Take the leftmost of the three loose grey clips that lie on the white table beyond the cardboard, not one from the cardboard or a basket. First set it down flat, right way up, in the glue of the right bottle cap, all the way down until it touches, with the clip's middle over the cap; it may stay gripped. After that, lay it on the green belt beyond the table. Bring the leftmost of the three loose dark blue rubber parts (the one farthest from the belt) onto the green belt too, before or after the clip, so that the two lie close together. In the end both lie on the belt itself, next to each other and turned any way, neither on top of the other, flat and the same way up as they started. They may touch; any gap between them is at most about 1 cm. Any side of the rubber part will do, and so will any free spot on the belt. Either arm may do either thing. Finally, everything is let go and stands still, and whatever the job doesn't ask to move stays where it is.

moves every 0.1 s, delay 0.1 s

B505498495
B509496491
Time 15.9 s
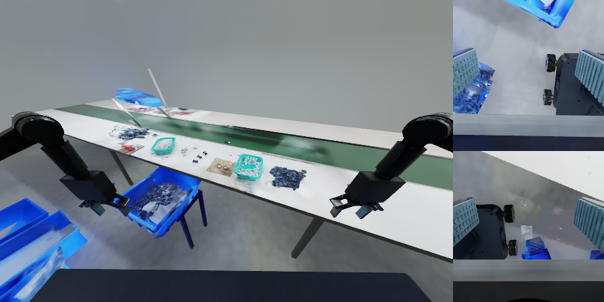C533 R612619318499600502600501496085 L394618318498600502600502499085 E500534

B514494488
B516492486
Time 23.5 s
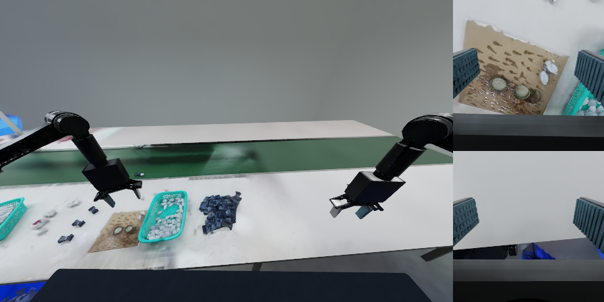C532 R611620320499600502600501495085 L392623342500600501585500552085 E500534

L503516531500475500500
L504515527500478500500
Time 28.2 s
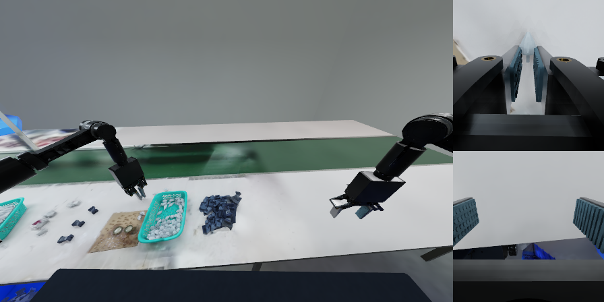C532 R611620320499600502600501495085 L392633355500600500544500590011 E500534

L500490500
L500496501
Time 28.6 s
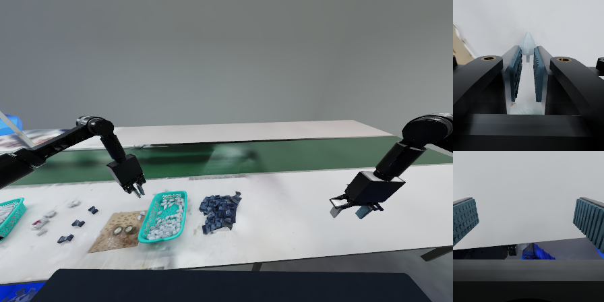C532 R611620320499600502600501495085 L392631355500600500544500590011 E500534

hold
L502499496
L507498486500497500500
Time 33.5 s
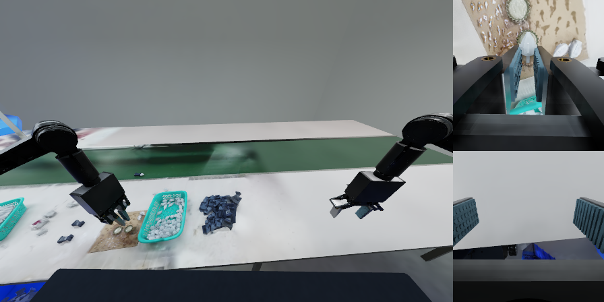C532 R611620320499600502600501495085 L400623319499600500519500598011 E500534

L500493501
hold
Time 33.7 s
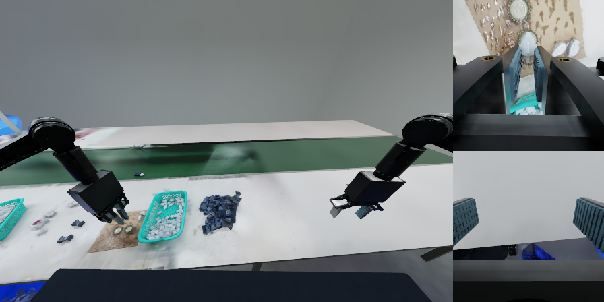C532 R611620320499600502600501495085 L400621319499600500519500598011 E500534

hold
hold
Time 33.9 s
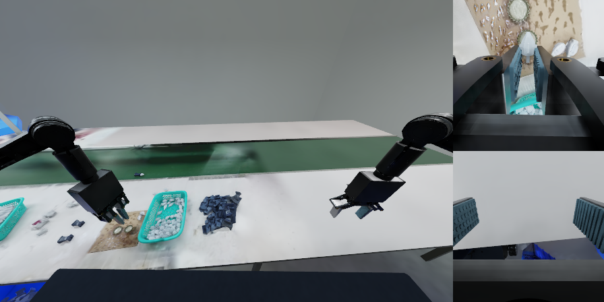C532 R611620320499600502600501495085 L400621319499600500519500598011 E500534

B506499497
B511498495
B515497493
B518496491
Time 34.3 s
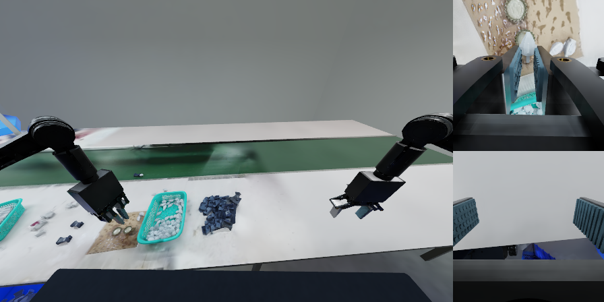C532 R611620321499600502600501495085 L400621320499600500520500598011 E500534

B518496490
B518496490
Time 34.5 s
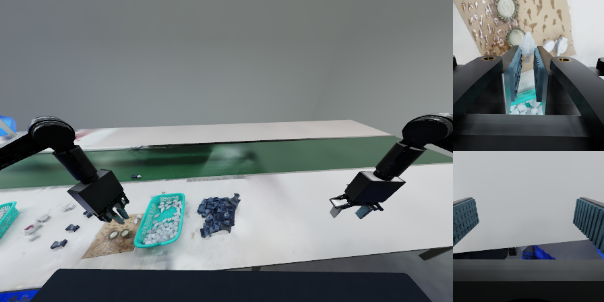C532 R612618317499600502600501495085 L401619317499600500520500598011 E500534

B518496490
B518496489
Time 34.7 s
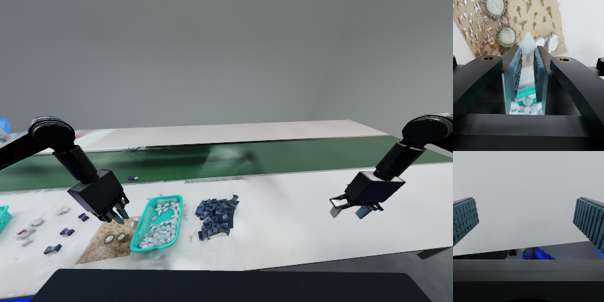C532 R613620320499600502600501495085 L402621320499600500520500598011 E500534

B518495490
B518495490
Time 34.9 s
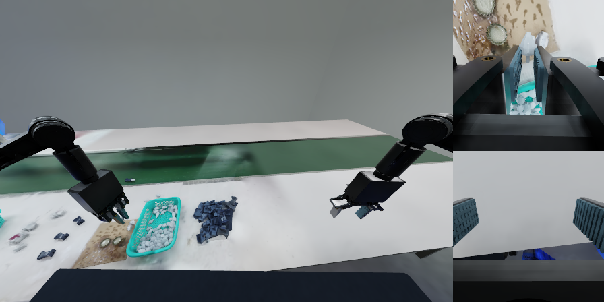C532 R611616316499600502600501495085 L400617315499600500520500598011 E500534

B518495489
B518496490
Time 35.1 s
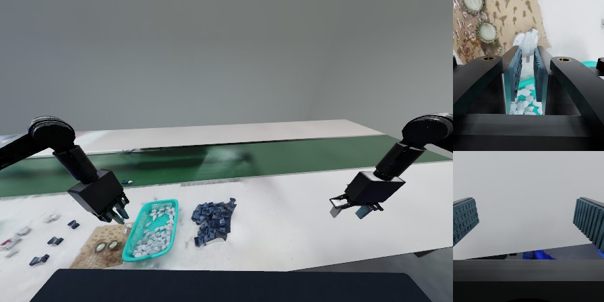C533 R612623315499600502600501494085 L401624316499600500521500598011 E500534

B518496490
B518496489
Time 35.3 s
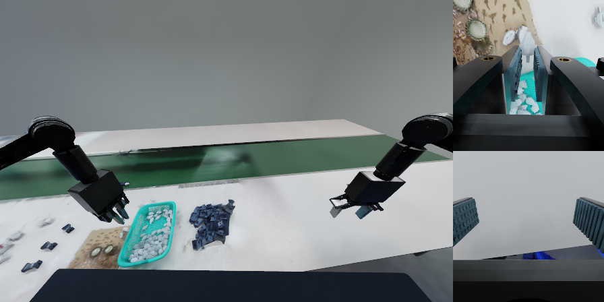C532 R613619317499600502600501495085 L403620316499600500520500598011 E500534

B518496490
B518496490
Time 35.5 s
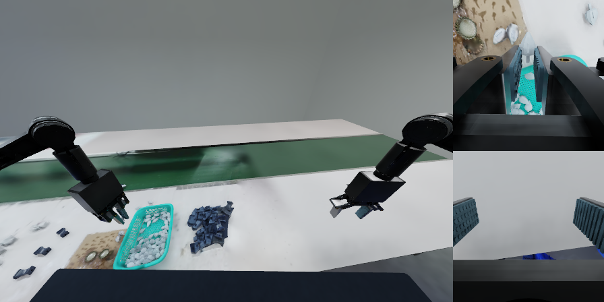C533 R611621319499600502600501495085 L401622319499600500520500598011 E500534

B513497492
B508498495
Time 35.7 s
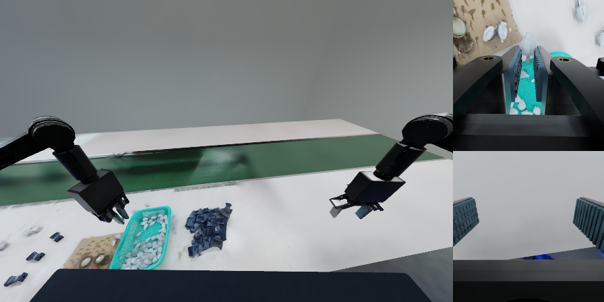C533 R613622318499600502600501494085 L403623320499600500521500598011 E500534

hold
hold
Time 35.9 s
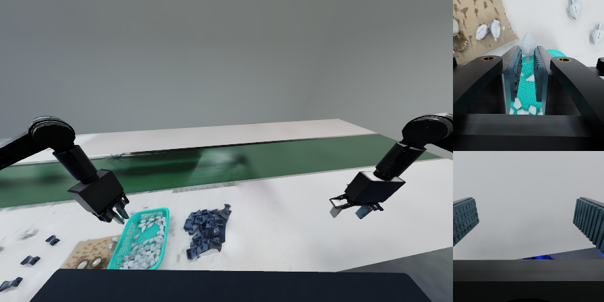C532 R611618317499600502600501495085 L400619317499600500520500598011 E500534

hold
hold
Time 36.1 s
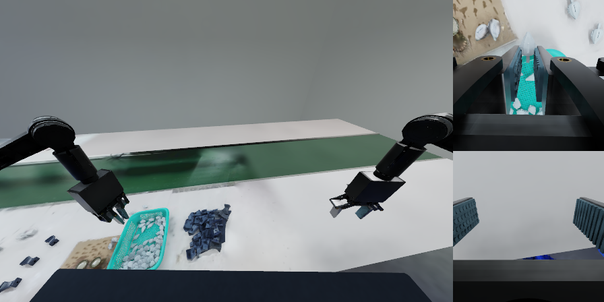C532 R611618317499600502600501495085 L400619317499600500520500598011 E500534

L499499502500499500500
L498499508500495499500
L495499516500490499500
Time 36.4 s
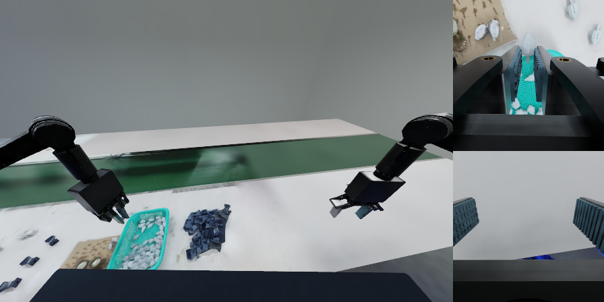C532 R611618317499600502600501495085 L400618318500600500516500599011 E500534

L492498524500486499500
L490498531500482499500
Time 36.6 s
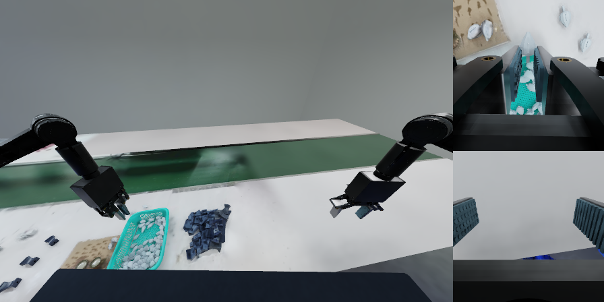C532 R611618317499600502600501495085 L398618324501600500505500600011 E500534

L488499536500478499500
L486501539500475498500
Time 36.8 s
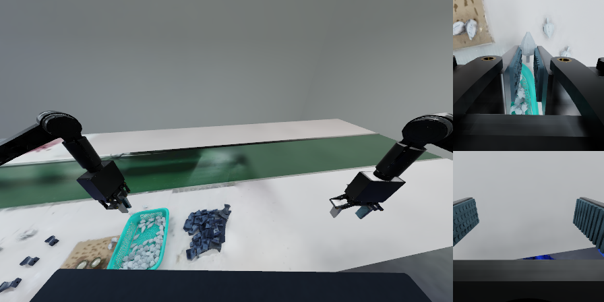C532 R611618317499600502600501495085 L396618331502600501488500599011 E500534

L484502542500472498500
L481503544499471499500
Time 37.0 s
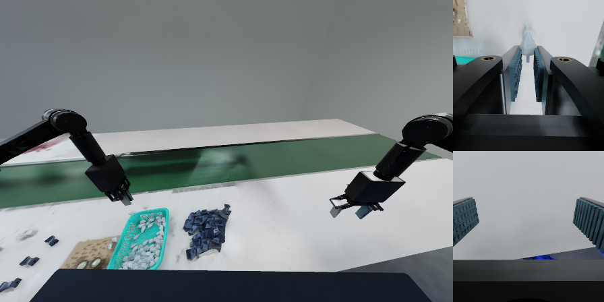C532 R611618317499600502600501495085 L392618341503600501466500594011 E500534

L481505543499470500500
L480507542499469500500
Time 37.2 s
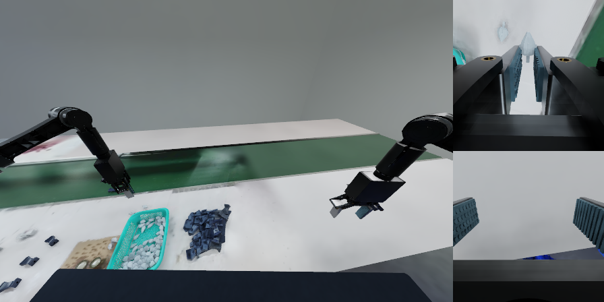C532 R611618317499600502600501495085 L388619351503600501444501583011 E500534

L480509540499470500500
L480511537499469500500
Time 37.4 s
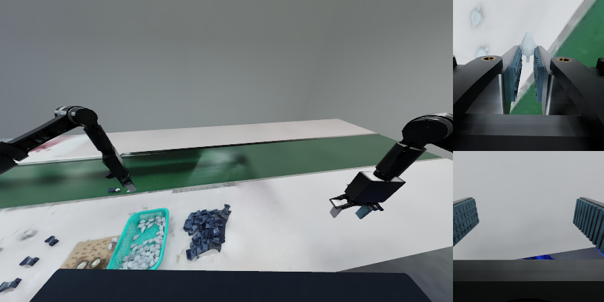C532 R611618317499600502600501495085 L383620359503600501426501567011 E500534

L480512533499470500500
L480512529499473501500
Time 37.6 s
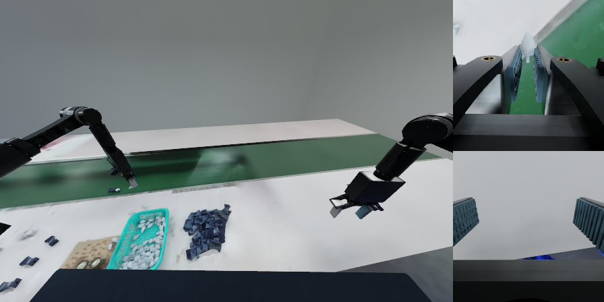C532 R611618317499600502600501495085 L378623367503600501412502548011 E500534

L481512524499475501500
L484512520499477501500
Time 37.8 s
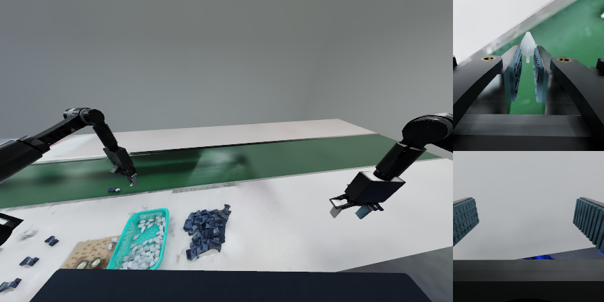C532 R611618317499600502600501495085 L374625372502600501404501529011 E500534

L486511516499480501500
L489509512499484501500
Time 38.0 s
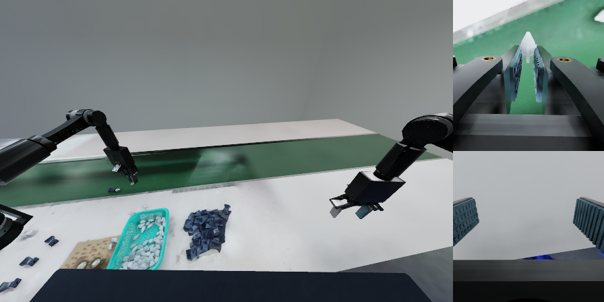C532 R611618317499600502600501495085 L371628376501600501401501513011 E500534

L492506508500489501500
L496504504500494501500
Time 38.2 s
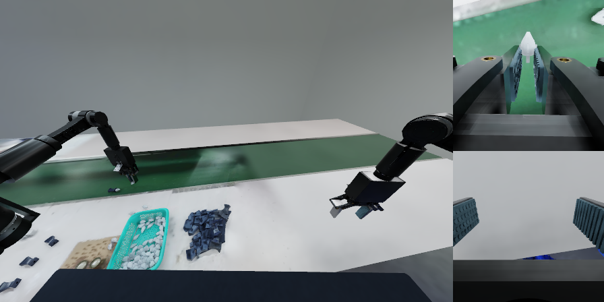C532 R611618317499600502600501495085 L369629378500600500400500504011 E500534

L499502501
hold
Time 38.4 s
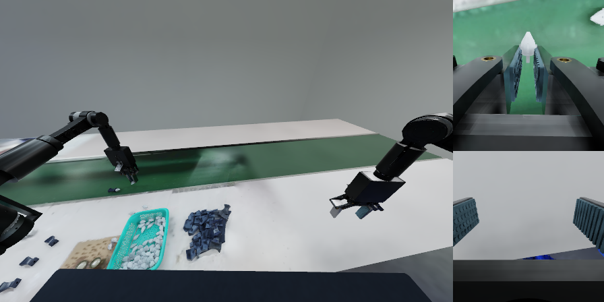C532 R611618317499600502600501495085 L369629378499600500400499502011 E500534

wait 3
L500503500
L500506500
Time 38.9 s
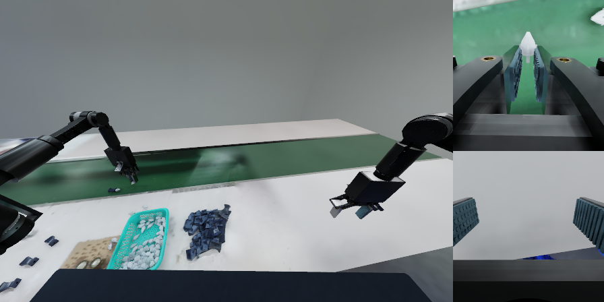C532 R611618317499600502600501495085 L369630378499600500400499502011 E500534

L499509500
L499511500
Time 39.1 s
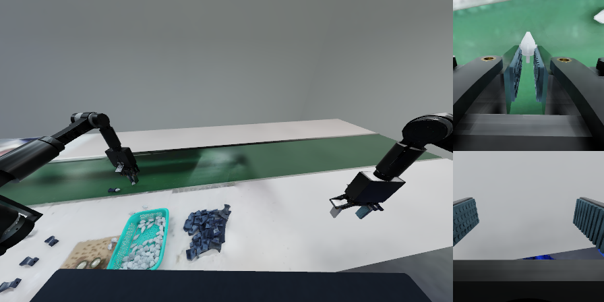C532 R611618317499600502600501495085 L369632378499600500400499502011 E500534

L500511500
L500511500
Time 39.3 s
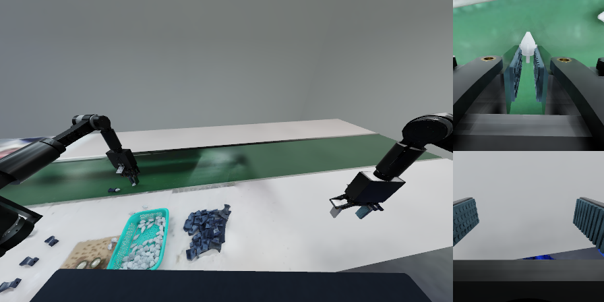C532 R611618317499600502600501495085 L369634378499600500400499503011 E500534

L500506500
L500503500
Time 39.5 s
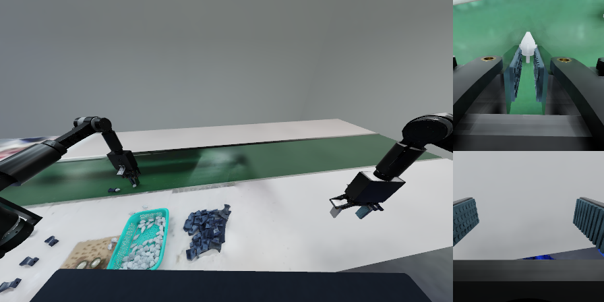C532 R611618317499600502600501495085 L369636378499600500400499503011 E500534

L500504500
L500504500
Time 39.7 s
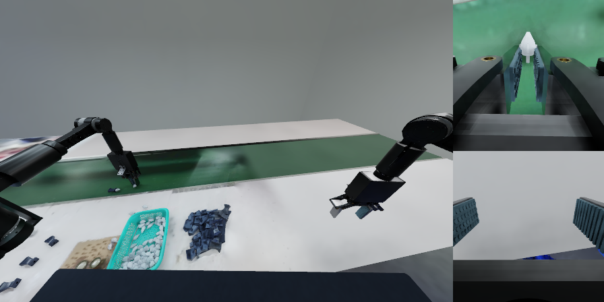C532 R611618317499600502600501495085 L369636378499600500400499503011 E500534

L500503500
L500502500500500500519
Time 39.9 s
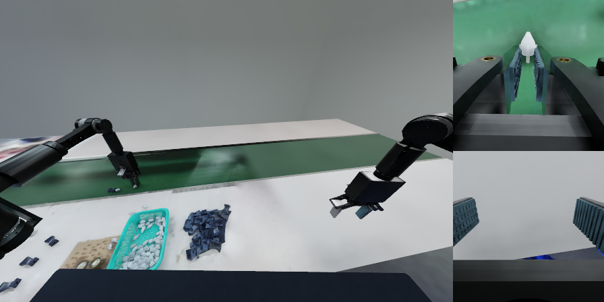C532 R611618317499600502600501495085 L369637378499600500400499503011 E500534

L500500500500500500519
L500500500500500500514
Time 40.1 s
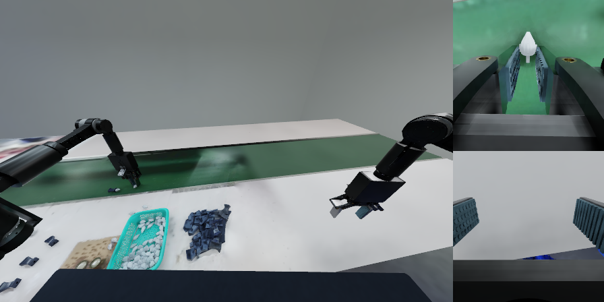C532 R611618317499600502600501495085 L369637378499600500400499503021 E500534

hold
hold
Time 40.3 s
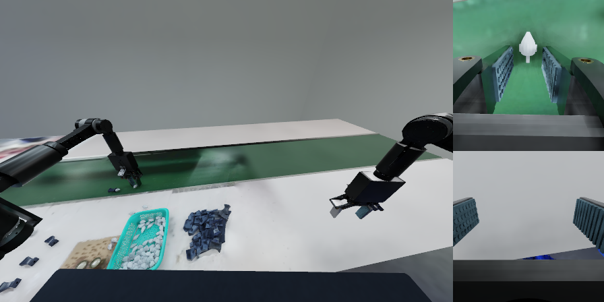C532 R611618317499600502600501495085 L369637378499600500400499503029 E500534

hold
hold
L500494500500500499516
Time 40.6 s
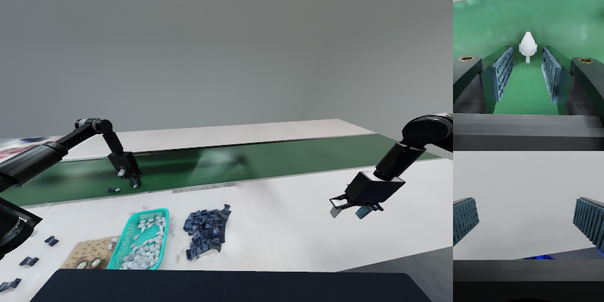C532 R611618317499600502600501495085 L369637378499600500400499503029 E500534

L500489500500500500516
L500487500500500500526
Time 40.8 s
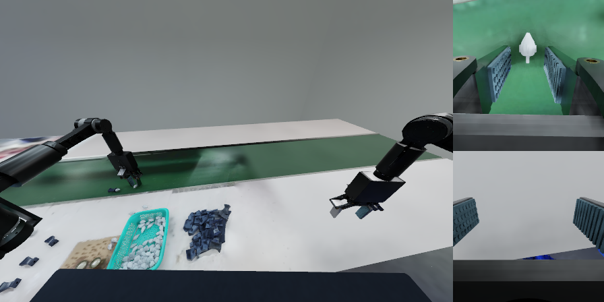C532 R611618317499600502600501495085 L368635378500600500400500502042 E500534

L500486500500501500517
L499486500500500500511
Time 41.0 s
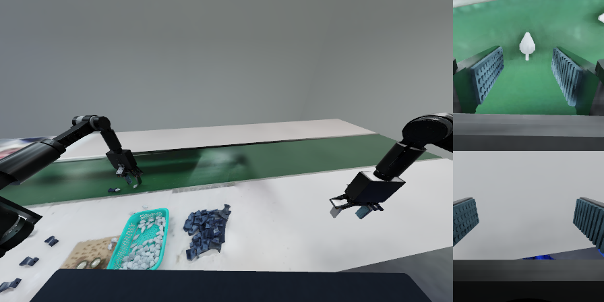C532 R611618317499600502600501495085 L368632378500600500400500502056 E500534

L500489500
L500495500
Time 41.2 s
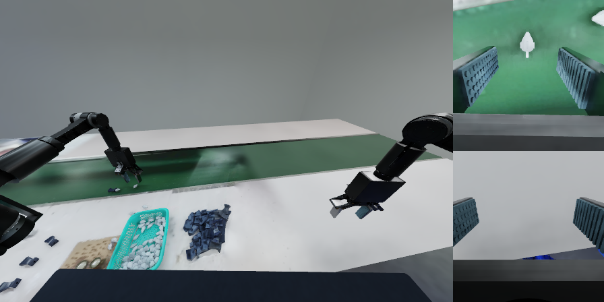C532 R611618317499600502600501495085 L368630378500600500400500502058 E500534

hold
hold
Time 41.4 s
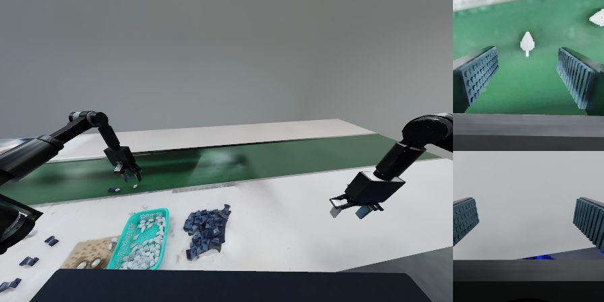C532 R611618317499600502600501495085 L368629378500600500400500502058 E500534

hold
L498499499
L491497495
L482494490
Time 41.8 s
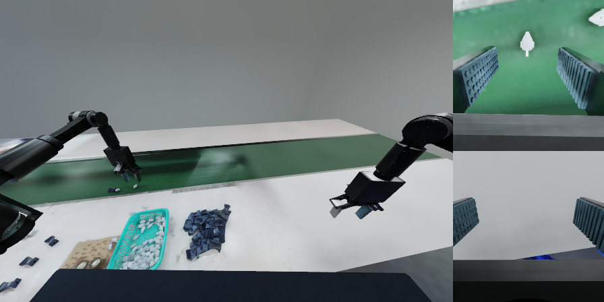C532 R611618317499600502600501495085 L367629377500600500400500502058 E500534

L473491484501499501500
L466489478501498502500
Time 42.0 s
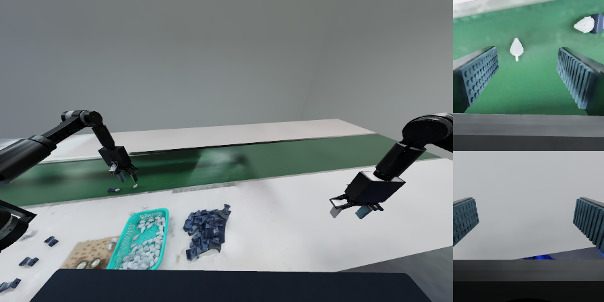C532 R611618317499600502600501495085 L362627374499600501400499502058 E500534

L461488472500497502500
L458487465500497501500
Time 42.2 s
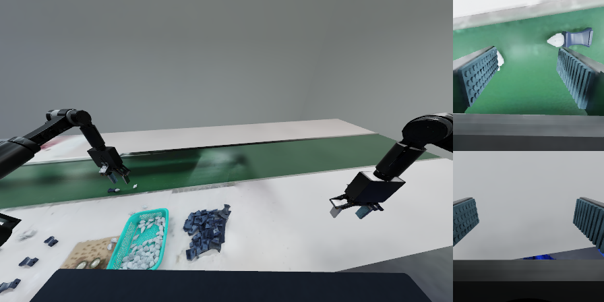C532 R611618317499600502600501495085 L353624368498600501400498500058 E500534

L457488459500497501500
L456489453500497501500
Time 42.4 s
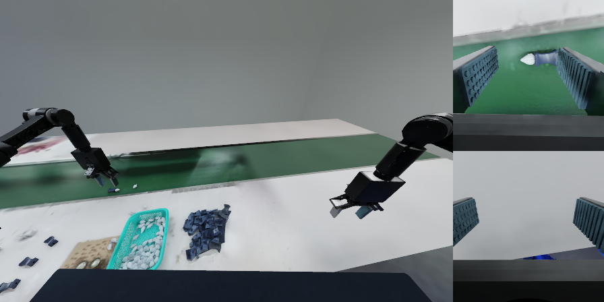C532 R611618317499600502600501495085 L344621360497600500400497498058 E500534

L458491448501497501500
L463494444501496501500
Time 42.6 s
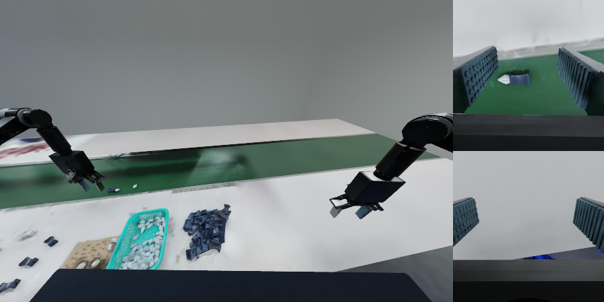C532 R611618317499600502600501495085 L335619349496600501400496496058 E500534

L468497441500496500500
L473499438500495500500
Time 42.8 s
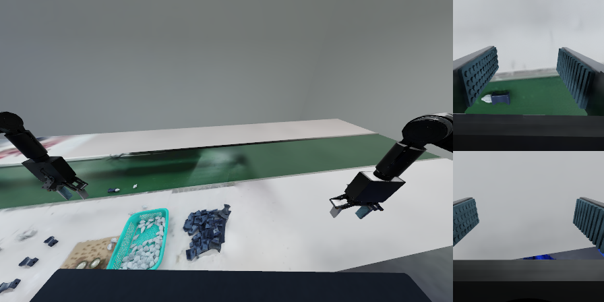C532 R611618317499600502600501495085 L328618336496600501400496494058 E500534

L480502437500495500500
L487506439500496499500
